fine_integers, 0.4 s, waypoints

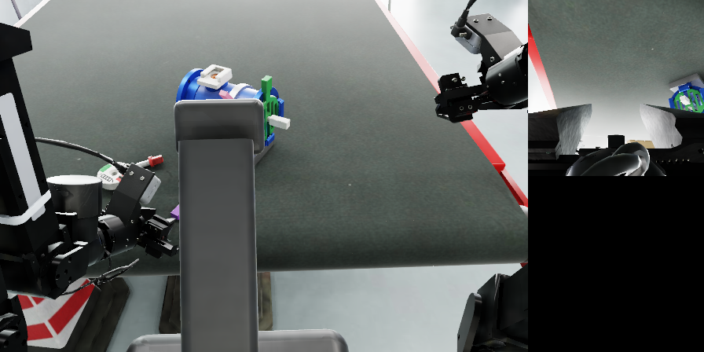R 314 -307 202, 62 16 -77, -26 97 -1, 60. L 291 141 21, 74 -43 -52, 52 85 4, 36. Camera -163 -18 507, 75 -2 -66, -3 -100 -1
31358,-30662,20247,-3264,24237,1094,5954,29107,14113,2059,6001,20398,-2793,3600

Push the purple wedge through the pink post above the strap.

31367,-30675,20272,-3254,24226,1091,5978,31520,12687,450,6005,20382,-2783,3508
